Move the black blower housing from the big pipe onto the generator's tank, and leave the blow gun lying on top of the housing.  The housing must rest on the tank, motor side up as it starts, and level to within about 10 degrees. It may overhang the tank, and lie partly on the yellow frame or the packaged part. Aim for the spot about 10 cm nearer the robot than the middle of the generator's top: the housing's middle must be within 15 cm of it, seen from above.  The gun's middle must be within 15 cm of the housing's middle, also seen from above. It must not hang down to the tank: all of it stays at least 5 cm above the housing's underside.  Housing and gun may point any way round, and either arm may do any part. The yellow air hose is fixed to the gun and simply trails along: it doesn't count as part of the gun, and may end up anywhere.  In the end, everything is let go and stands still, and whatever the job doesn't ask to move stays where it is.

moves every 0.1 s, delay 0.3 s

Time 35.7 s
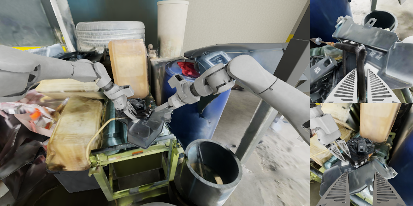C533 R508597392452570553574500567074e601563300 L471625403547588509505508400027e424512318 E500533

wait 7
L500500500500500500524
L500500500500500500524
L500500500500500500522
L500500499499500500505
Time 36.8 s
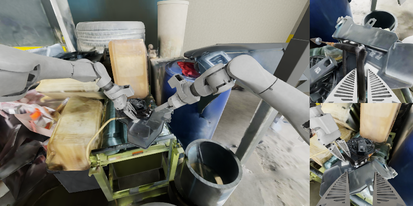C533 R508597392452570553574500567074e601563300 L471625403547588509505508400027e424512318 E500533

hold
hold
hold
L498487499500498499500
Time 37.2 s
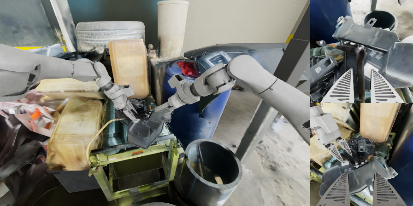C533 R508597392452570553574500567074e601563300 L470625404547588509505507400049e424512318 E500533

L495474499500497500500
L487459496501493500500
L482451491501491500500
L476450485501488500500
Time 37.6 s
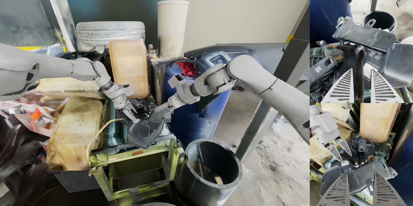C533 R508597392452570553574500567074e601563300 L470622403547588509506507400049e422510317 E500533

L473453481501487500500
L477463482501489499500e464479463
L483470487501491499500e472489470
L489486493501495500500
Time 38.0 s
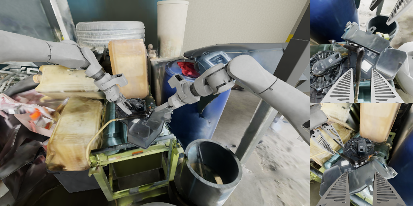C533 R508597392452570553574500567074e601563300 L462606398545588515520507402049e411497307 E500533

L495494499
L498498501
L499499501
hold
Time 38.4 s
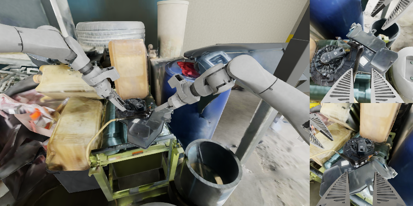C533 R508597392452570553574500567074e601563300 L457597393544588520529507405049e402492298 E500533

hold
hold
hold
hold
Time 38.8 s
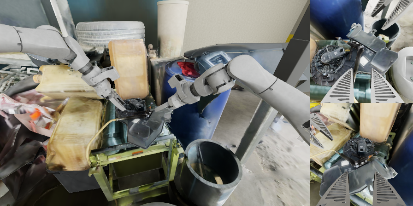C533 R508597392452570553574500567074e601563300 L457597393544588520529507405049e402492298 E500533

hold
hold
hold
hold
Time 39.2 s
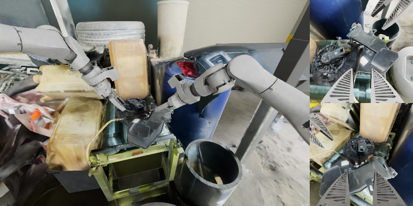C533 R508597392452570553574500567074e601563300 L457597393544588520529507405049e402492297 E500533

hold
hold
hold
hold
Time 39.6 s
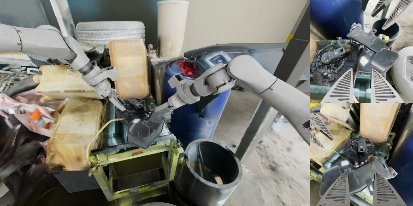C533 R508597392452570553574500567074e601563300 L457597393544588520529508405049e402492297 E500533

done
